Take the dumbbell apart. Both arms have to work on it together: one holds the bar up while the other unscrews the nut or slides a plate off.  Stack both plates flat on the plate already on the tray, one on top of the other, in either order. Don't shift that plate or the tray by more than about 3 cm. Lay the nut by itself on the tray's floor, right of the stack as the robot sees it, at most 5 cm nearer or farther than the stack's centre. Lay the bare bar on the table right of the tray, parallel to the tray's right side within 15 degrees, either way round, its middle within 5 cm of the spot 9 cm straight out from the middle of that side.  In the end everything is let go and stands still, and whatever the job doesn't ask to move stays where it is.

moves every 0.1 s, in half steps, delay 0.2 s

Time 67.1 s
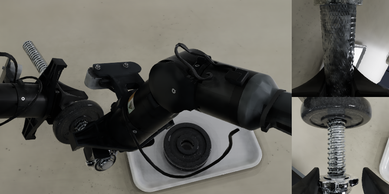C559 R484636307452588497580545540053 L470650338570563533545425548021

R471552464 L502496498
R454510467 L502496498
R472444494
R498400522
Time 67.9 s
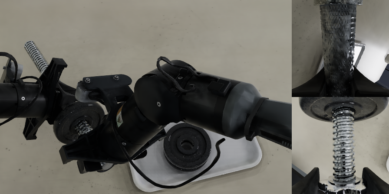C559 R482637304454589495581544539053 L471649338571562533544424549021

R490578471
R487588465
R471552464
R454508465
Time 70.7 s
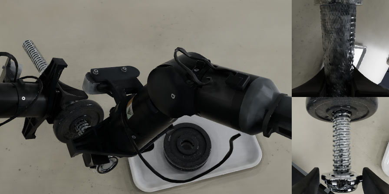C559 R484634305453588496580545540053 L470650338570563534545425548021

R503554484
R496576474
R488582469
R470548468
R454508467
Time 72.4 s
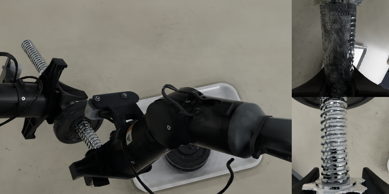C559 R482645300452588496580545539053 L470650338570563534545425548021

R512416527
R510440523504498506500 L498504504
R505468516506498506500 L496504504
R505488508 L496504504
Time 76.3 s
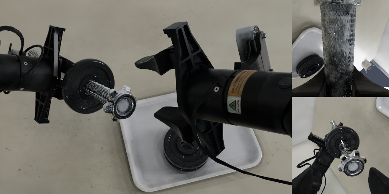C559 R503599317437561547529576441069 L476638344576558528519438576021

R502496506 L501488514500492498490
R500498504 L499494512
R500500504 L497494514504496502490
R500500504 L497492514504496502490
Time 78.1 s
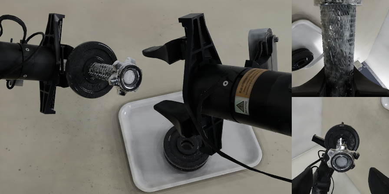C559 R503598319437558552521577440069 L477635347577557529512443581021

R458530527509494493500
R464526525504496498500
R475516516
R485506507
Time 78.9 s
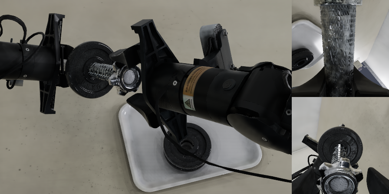C559 R493606325438559552530579446065 L477635347577557529512443581021

R498498500500500500468
R500498498500500500481
R500500498500500500488
R500500498500500500488
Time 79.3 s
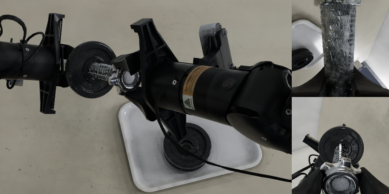C559 R493606325438558552530579447045 L477635347577557529512443581021

R500500498500500500488
R502500498528474476490
R502500500558448452490
R502500498579428434490
R502500498586422428490
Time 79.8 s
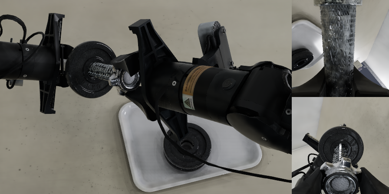C559 R493606325438558552538581455045 L477635347577557529512443581021

R502500496588420426490
R502500496588418426490
R502500496588418426490
R504500496588420426490
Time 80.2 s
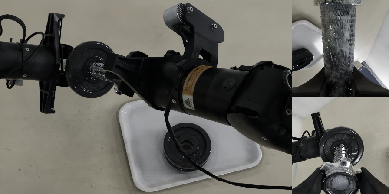C559 R493606325437558552574565517045 L477635347577557529512442581021

R504500496588420426490
R504500496588420426490
R506500496588418426490
R506500496588420426490
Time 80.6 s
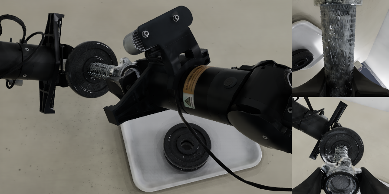C559 R493606324437559551569511572045 L477635347577557530512442581020

R506500496588420426490
R508500497588422426490
R508500497588420426490
R508500497588420426490
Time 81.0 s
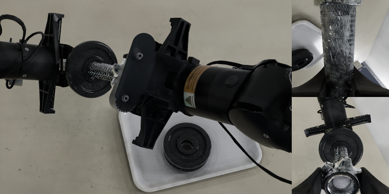C559 R493606324437559550522451585045 L477635347577557530512443581020

R508500497588420424490
R508498497586422426490
R508498497586422426490
R508498497588422426490
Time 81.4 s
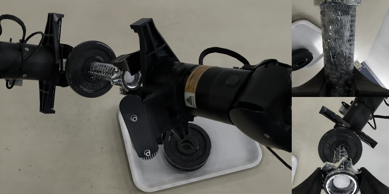C559 R493606324438560550461420546045 L477635347577557529511443581021

R515492493560446450490
R519484485532472474490
R525480482511492491490
R528478480
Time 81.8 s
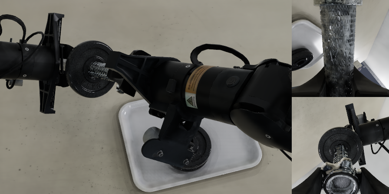C559 R494606324438560551427432492045 L477635347577557529511443581021

R521482486
R513486491 L498504502
R508490495 L498504502
R506492496 L498504502
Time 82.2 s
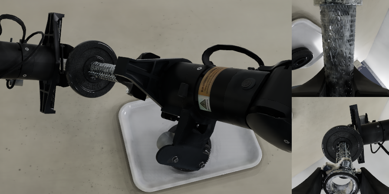C559 R497603322440561551425435489045 L478634347577557529511443581021

R504492496
R504492496
R504494496
R502496498
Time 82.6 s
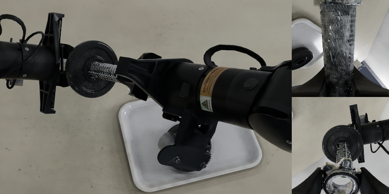C559 R498603322439561551425434489045 L478634347577557529511443581021

hold
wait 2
R525492494494506506490 L488500499494484502490
R549484488485512511490 L476496500490470503490
R555498492477520510490 L466496498484458503490
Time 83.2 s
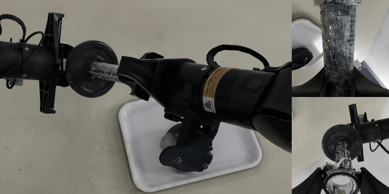C559 R498602322439560552426434490045 L477634347577557530511443581021

R548516502471524510490 L464494497482456501490
R537542513466528505490 L464492497482454501490
R529558518462530503490 L464492497484454501490
R527564520460534501490 L462494499484454503490
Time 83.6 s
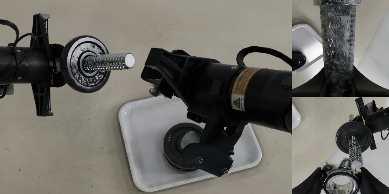C559 R506602321442563551429430504045 L472633347568561540495449586021

R524572522460534499490 L458496499484456505490
R526572522460536499490 L456496501485456507490
R527570520462536499490 L452496502485454509490
R529570516462538499490 L461498507493466510490
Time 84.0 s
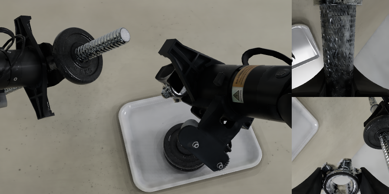C559 R511611324450572548432433530045 L468631346558565549473458587021

R529568514462538497490 L471500510499480510490
R531568512464540497490 L479500514505490510490
R533566512464540497490 L481498517507494511490
R535562513466540498490 L481498517509494511490
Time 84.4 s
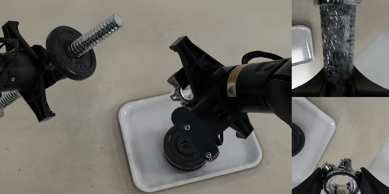C559 R516621326460581543440442555045 L465631344551569551460466585021

R537562511466540496490 L481496517509494511490
R536560507468540496490 L481496517509494511490
R536558505468542498490 L485496513505496508490
R536556503470542498490 L489498509504496504490
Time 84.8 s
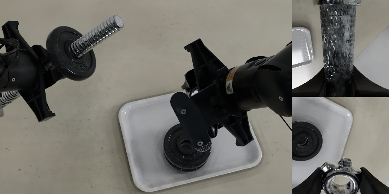C559 R522630327471589536454454576045 L465631344550569552461464585021

R538556501470542496490 L496498506
R538556497468542496490 L500496504
R540558495468542494490 L500496504
R541556493468542494490 L500496502
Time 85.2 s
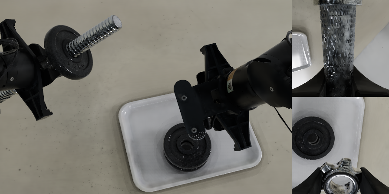C559 R528638328479594528472467590045 L463632345547570554461462584021

R539554491470544494490
R539550489470544494490
R539548487471544492490
R541548485473544492490
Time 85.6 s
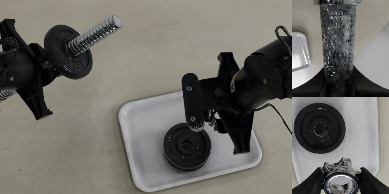C559 R534645327488598518493481598045 L463632346547570554461462583021

R539546485473544492490
R537546485475542492490
R535550483475538490490
R527556482479530492490
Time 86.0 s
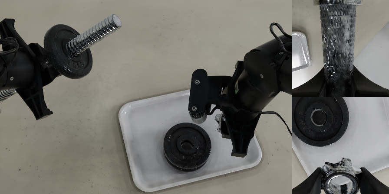C559 R540652326496600508516492598045 L463631346547570554460462583021

R519562483484522495490
R511570487488512497490
R507576490492506499490
R502564496
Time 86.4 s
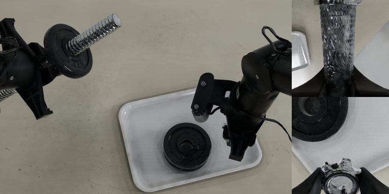C559 R544659324501600500530500595045 L463631346547570554460462583021

R502550496
R502536496
R502528494
R502522494
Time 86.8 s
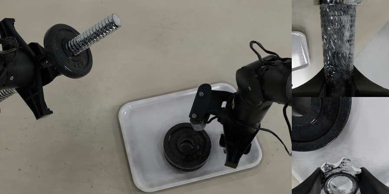C559 R544668324501600499532501595045 L463631346547570554460462583021

R505518492
R505516492
R505514492
R505512492496502500515
